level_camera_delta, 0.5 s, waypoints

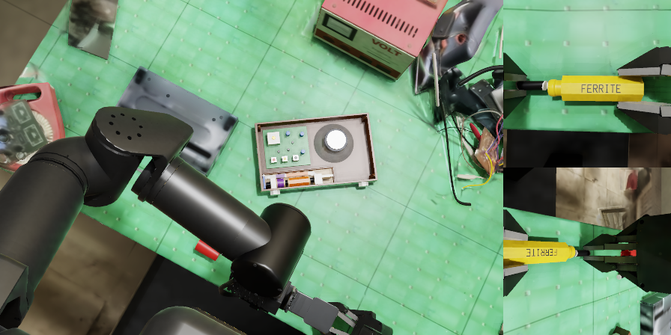R 141 1038 -116, -70 61 37, 47 0 88, 25. L 30 1035 -57, 8 100 -4, -46 0 -89, 9. Camera 1059, 0 99 16, 100 0 0

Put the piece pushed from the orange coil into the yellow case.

R500500500500500500475 L521500487500500500491
